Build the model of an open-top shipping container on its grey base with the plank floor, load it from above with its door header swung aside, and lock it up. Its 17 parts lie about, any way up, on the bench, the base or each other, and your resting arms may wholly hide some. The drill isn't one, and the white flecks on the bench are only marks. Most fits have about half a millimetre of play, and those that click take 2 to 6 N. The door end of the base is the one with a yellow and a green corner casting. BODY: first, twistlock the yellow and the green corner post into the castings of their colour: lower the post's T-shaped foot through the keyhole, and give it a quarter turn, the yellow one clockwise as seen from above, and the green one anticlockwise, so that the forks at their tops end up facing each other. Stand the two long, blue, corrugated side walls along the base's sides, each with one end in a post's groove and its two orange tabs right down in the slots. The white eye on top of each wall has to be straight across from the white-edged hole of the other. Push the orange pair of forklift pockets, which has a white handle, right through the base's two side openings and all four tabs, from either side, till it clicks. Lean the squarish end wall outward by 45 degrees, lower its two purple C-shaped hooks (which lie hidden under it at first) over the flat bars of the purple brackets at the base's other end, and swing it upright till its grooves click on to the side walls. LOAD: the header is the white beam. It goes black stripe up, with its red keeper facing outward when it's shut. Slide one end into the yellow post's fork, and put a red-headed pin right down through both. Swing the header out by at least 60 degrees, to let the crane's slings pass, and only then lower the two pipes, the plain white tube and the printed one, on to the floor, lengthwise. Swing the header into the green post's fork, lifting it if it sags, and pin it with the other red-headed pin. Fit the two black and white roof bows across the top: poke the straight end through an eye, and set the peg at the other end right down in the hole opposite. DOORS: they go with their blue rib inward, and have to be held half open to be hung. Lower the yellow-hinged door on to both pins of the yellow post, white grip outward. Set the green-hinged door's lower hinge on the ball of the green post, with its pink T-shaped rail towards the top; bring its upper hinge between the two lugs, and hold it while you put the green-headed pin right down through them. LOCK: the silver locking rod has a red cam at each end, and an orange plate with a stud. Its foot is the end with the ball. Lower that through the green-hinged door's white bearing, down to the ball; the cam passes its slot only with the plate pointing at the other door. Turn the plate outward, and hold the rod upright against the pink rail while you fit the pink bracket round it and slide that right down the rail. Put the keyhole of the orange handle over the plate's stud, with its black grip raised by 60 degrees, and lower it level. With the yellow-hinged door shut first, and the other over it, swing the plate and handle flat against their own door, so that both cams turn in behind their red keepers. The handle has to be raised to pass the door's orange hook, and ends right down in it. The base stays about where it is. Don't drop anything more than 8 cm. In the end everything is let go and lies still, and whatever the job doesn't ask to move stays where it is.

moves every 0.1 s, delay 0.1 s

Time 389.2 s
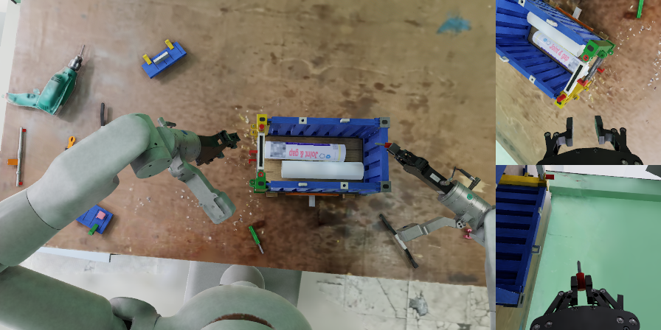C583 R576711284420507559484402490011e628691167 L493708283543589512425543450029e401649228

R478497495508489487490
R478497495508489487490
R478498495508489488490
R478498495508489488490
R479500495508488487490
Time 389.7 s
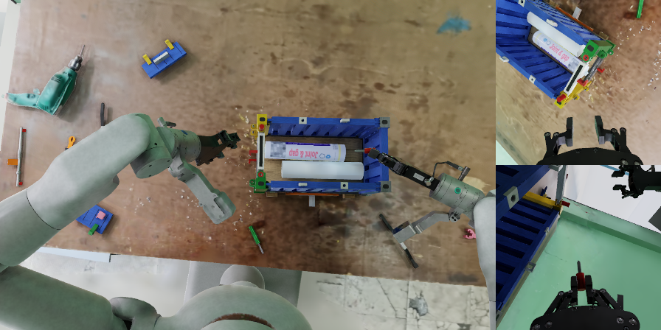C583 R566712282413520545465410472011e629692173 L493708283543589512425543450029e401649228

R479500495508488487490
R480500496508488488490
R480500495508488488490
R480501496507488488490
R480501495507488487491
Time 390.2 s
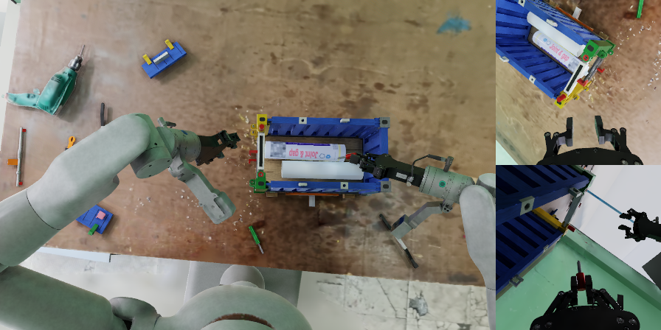C583 R557713279412535530454425452011e628691181 L493708283543589512425543450029e401649228

R480502496508487487490
R480501496508487488491
R480502496507487488490
R481502496507487488491
R480502496507487488491
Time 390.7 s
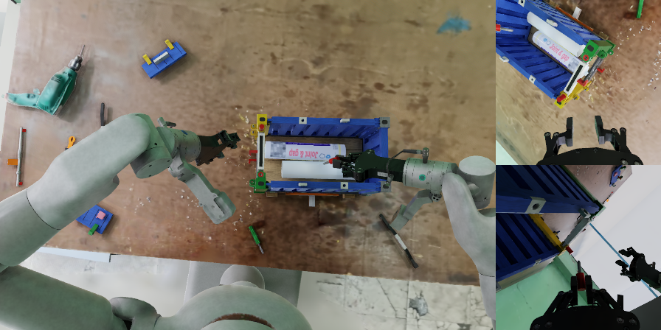C583 R548716277417553517451444433011e627689191 L493708283543589512425543450029e401649228

R479503497507487488491
R478504496507486488490
R478505496507486489491
R477505497507486489491
R477506497507486488491e489480522
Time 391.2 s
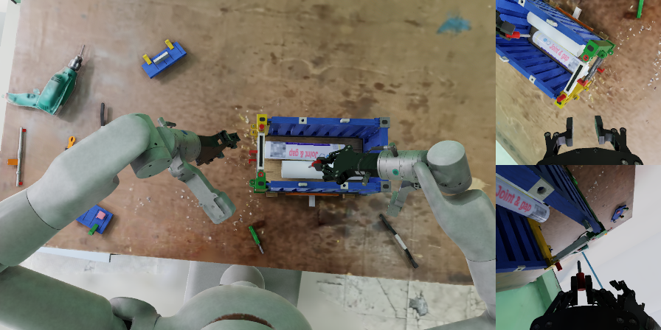C583 R539718276427568507459464416011e623684202 L493708283543589512425543450029e401649228

R476505496507486489491e487477522
R476505496508486489491
R474506496508485489491
R472508495507485489491
R471508495507486490491
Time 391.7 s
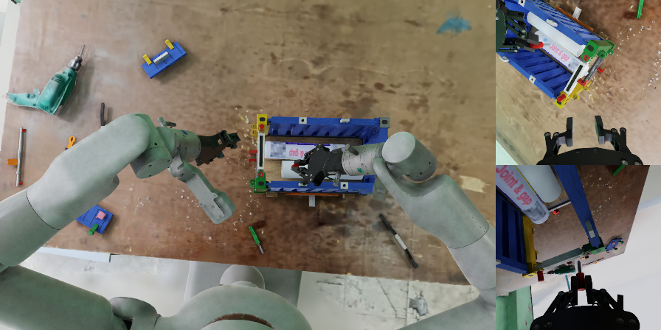C583 R527722274441580500476483405011e616676212 L493708283543589512425543450029e401649228

R474508495506487492491
R480507496505490494491e484483513
R484506496503492495491e487484509
R487504497503494496491
R489503497502495497491
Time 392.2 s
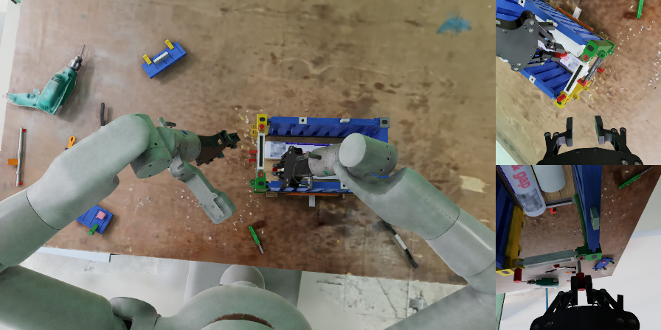C583 R517725273449586498491492401011e609670220 L493708283543589512425543450029e401649228

R491504497502496498491
R493503498502496498491
R494503498501497498491
R494503498501497498491
R494504498501497499491
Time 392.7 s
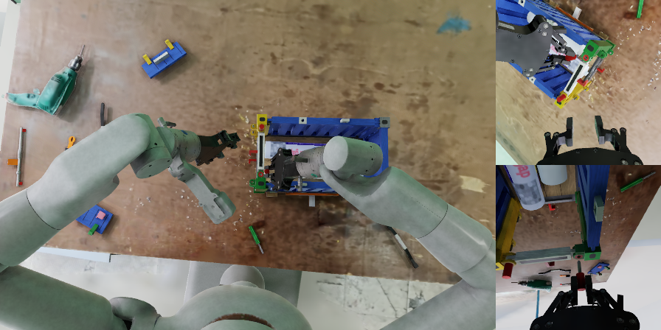C583 R514726272452588498497496400011e606668222 L493708283543589512425543450029e401649228

R494503498501498499491e494492502
R497503499e496492500
hold
hold
hold
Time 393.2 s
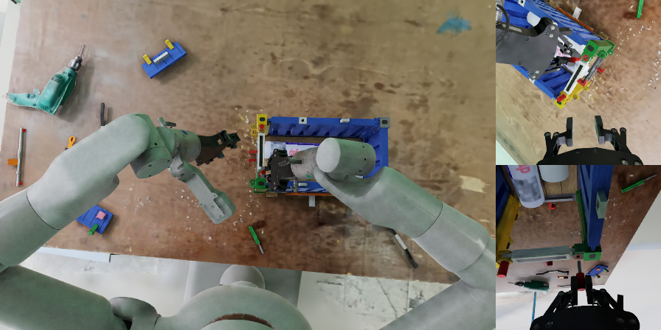C583 R512726271453588498498497400011e605667223 L493708283543589512425543450029e401649228

hold
R499501500500499502491
R498502500500499503491
R499503500500500504491
R498503500500500505491
R498501500500500504491
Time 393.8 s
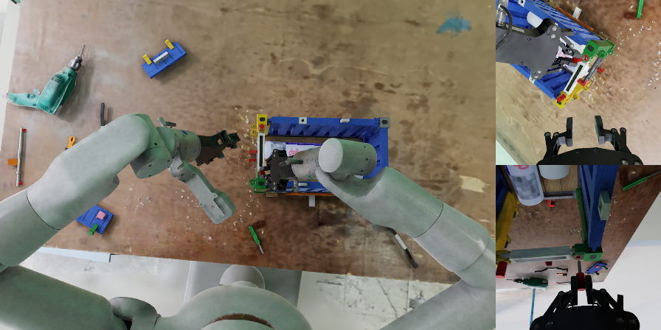C583 R511727272449586498499497400011e606668222 L493708283543589512425543450029e401649228

hold
R499501500
R500503500
R500504500
R500504500
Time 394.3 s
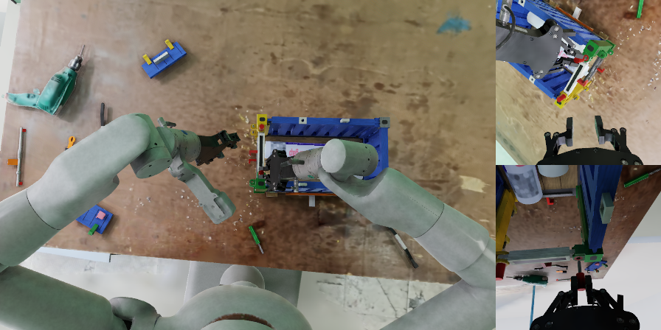C583 R511728272448585498499497400011e607670222 L493708283543589512425543450029e401649228

R501505500
R501505500
R501505500
R500505500
R500505500
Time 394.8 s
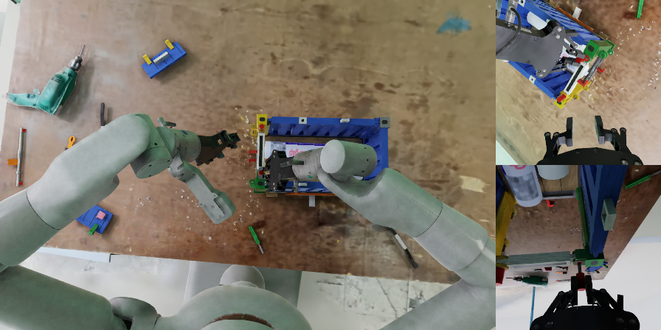C583 R511730272447585498499497400011e607671222 L493708283543589512425543450029e401649228

R501505500
R501505500
R500505500
R500505500
R500505499
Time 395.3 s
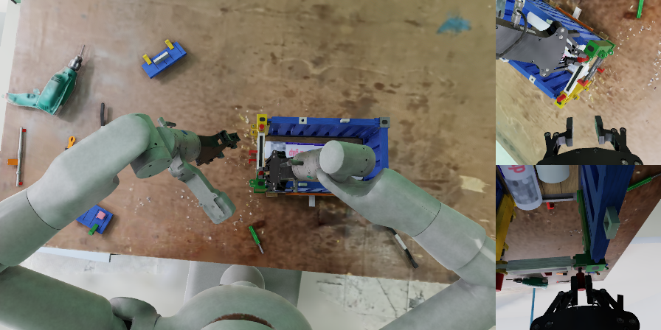C583 R511732272447585498499497400010e607671223 L493708283543589512425543450029e401649228

R500505500
R501505500
R501504500
R501504499
R500500500
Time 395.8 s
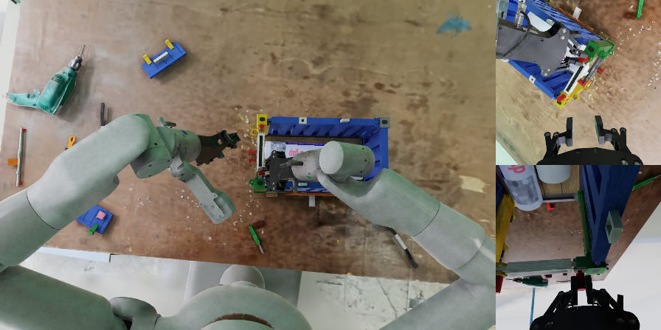C583 R511733272447585498499497400010e607672223 L493708283543589512425543450029e401649228

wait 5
R501500500501500500491
R501502500
R501503500
R501504500
R501506500
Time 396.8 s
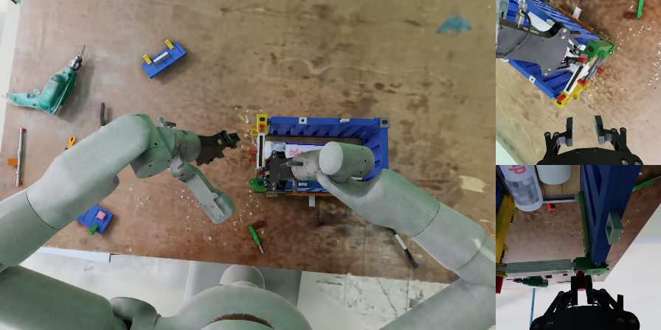C583 R511733272447585498500498400010e607672223 L493708283543589512425543450029e401649228

R501505499
R501504499
R501502499
R501502499
R501502499
R501502499
R501502499
R501502499
hold
R501501499
R501501499500500499514
R501501499500500499514
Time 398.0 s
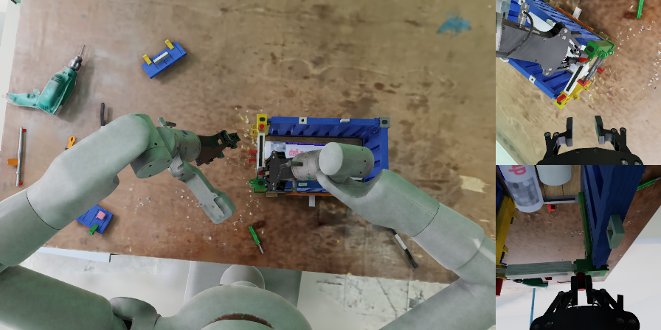C583 R511734272447585499499498400011e607672223 L493708283543589512425543450029e401649228

R500501499500500500512
hold
hold
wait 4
R502497501
R503495501
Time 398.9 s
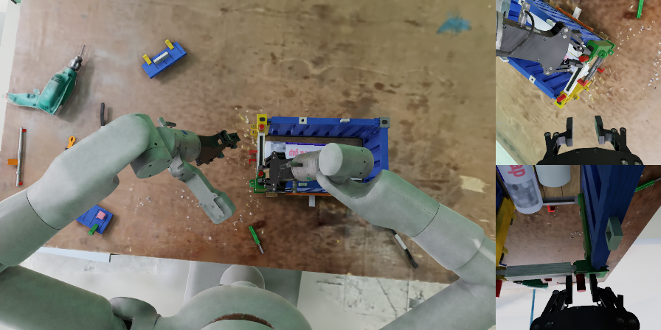C583 R511734271447585498500498400023e608672222 L493708283543589512425543450029e401649228

R506491501
R508488501
R510484502
R511481503
R504483499500501507500
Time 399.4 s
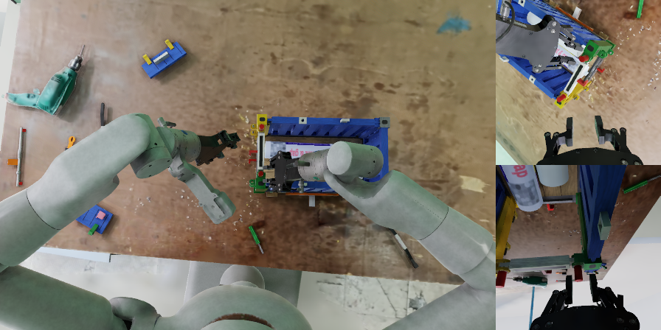C583 R515728271447585498500497400023e610672219 L493708283543589512425543450029e401649228

R496487496500502515500
R499490493500503518500
R505489493500504518500
R512488495500506516500
R516488495501506514500
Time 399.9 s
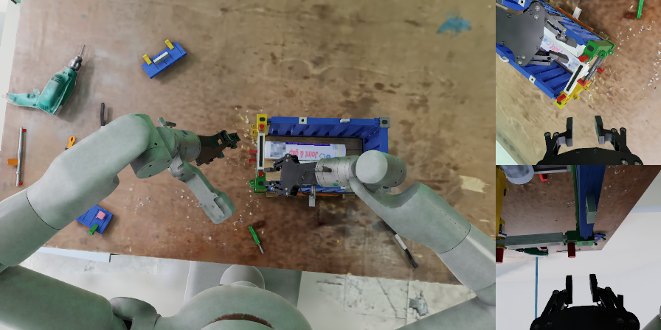C583 R515721269425566502496498400023e618678209 L493708283543589512425543450029e401649228

R519488494502506511500
R521489494502506510500
R522490493502506508500
R522492492502506507500
R521492490502505506500
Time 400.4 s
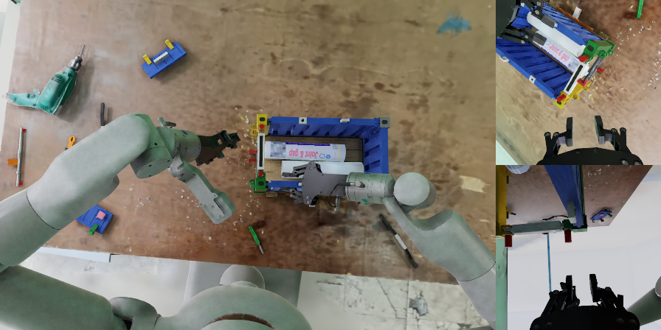C583 R524715265416553512486500401023e626684192 L493708283543589512425543450029e401649228

R521493489502505505500
R520494487502504504500
R519495486502503504500
R519497487502504503500
R519499487501504503500
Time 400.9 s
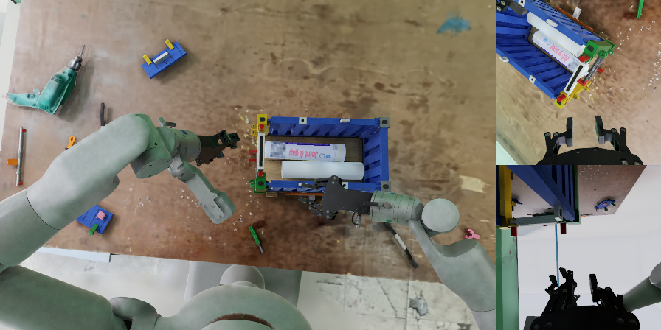C583 R534712259413546519480502402023e628688176 L493708283543589512425543450029e401649228

R519501487500504503500
R520504487500505503500
R521507488499507502500
R523510489498508502500
R525514490497508501500
